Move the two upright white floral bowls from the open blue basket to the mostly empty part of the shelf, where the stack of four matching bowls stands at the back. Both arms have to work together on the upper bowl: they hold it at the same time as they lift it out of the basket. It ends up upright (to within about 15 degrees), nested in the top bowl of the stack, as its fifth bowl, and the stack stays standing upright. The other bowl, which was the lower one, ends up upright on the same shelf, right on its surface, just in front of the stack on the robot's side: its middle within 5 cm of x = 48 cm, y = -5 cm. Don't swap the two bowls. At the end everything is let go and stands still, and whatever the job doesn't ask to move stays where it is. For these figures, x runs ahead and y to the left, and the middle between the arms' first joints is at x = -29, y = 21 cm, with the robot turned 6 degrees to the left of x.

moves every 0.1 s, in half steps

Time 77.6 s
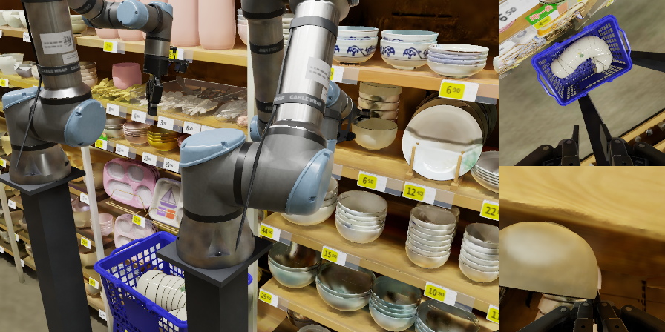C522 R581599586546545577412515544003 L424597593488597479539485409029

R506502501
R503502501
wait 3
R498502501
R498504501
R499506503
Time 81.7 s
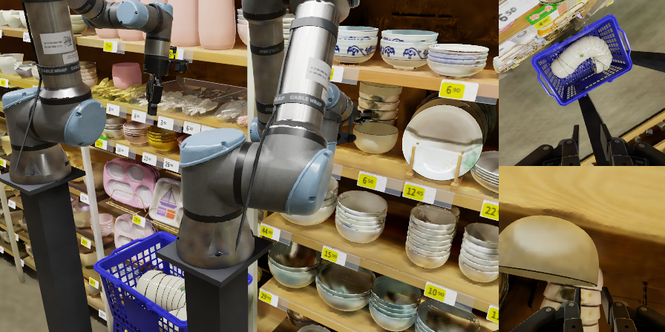C522 R582600585547544577412515545028 L424597593488597479539485409029

R485480476
R487486480
R488488481
R490490485
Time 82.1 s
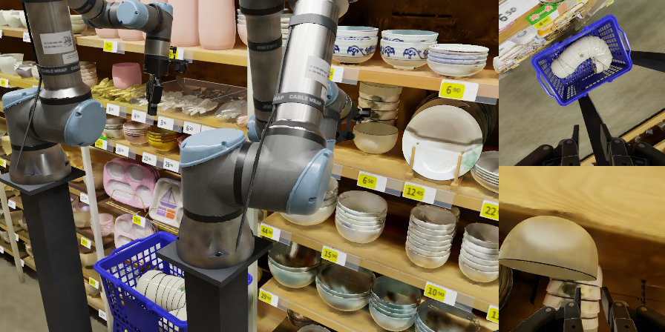C522 R580598582546545577412515545028 L424597593488597479539485409029

R492490486
R493492488
R493494488
R494496490
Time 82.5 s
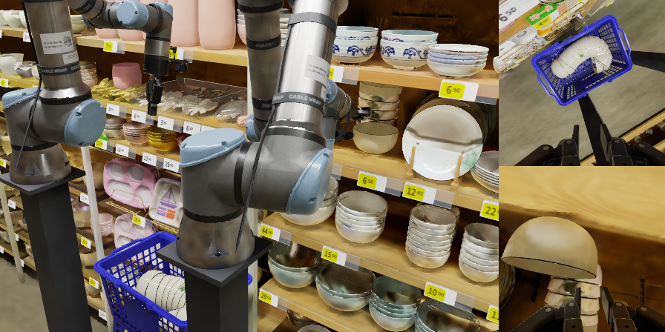C522 R579597581546545577412515545028 L424597593488597479539485409029

R494496490
R495496492
R495496492
R496496493
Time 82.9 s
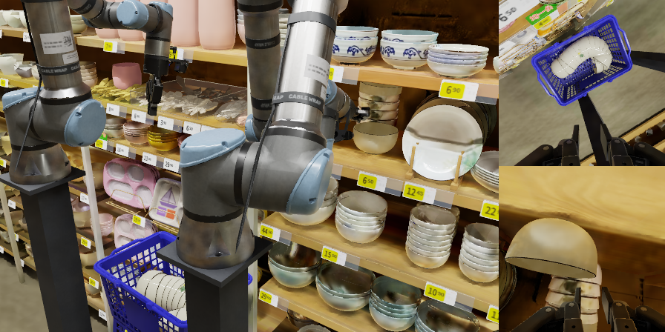C522 R579596579546545577412515545028 L424597593488597479539485409029

R496498493
R496498493
R496498493
R496498493
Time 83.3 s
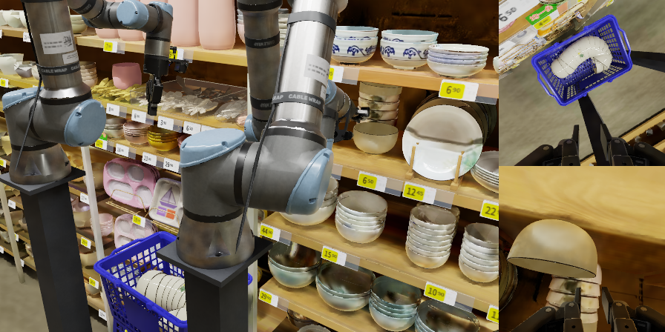C522 R578596578546545577412515545028 L424597593488597479539485409029

R496498493
R496498493
R494496494
R495496496
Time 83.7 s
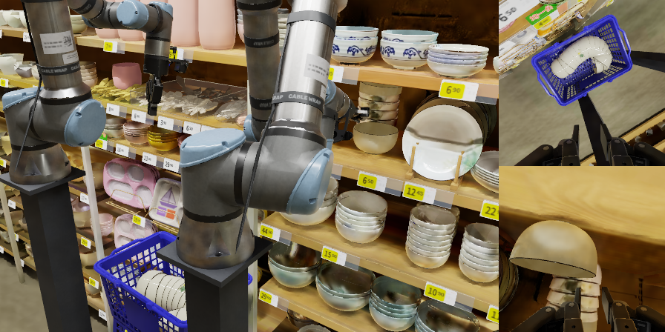C522 R578596577546545577412515545028 L424597593488597479539485409029

R496498498
hold
hold
hold
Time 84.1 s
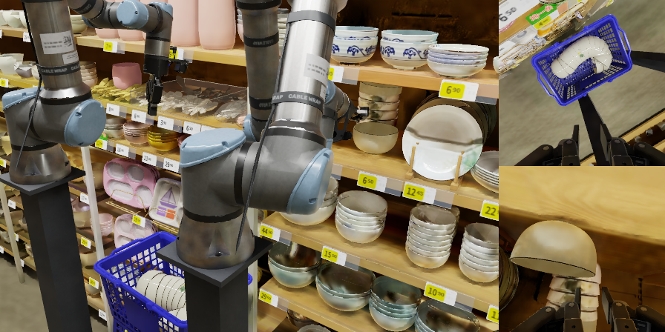C522 R577596577546544577412515545028 L424597593488597479539485409029

hold
hold
hold
hold
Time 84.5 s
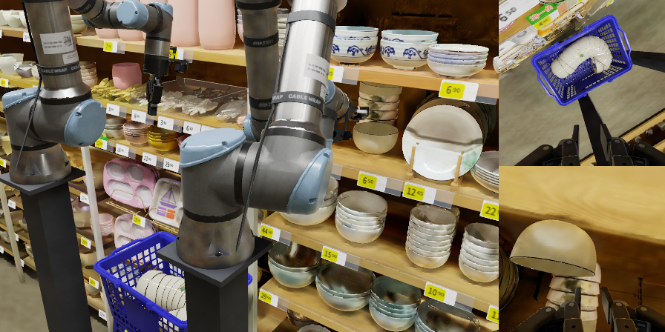C522 R577595577546544577412515545028 L424597593488597479539485409029

hold
hold
hold
hold
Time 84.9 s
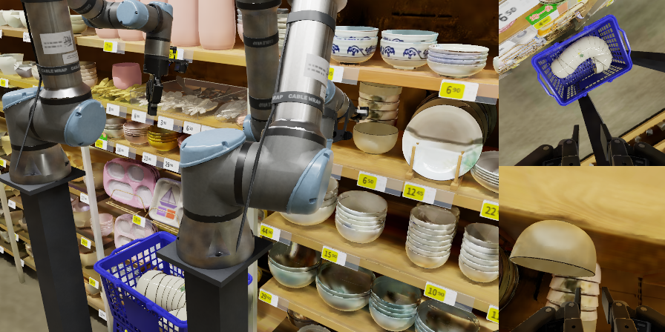C522 R577595577546544577412515545028 L424597593488597479539485409029

hold
hold
hold
hold
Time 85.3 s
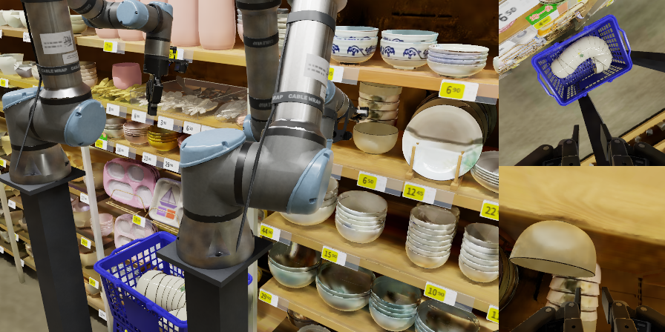C522 R577596577546544577412515545028 L424597593488597479539485409029

done
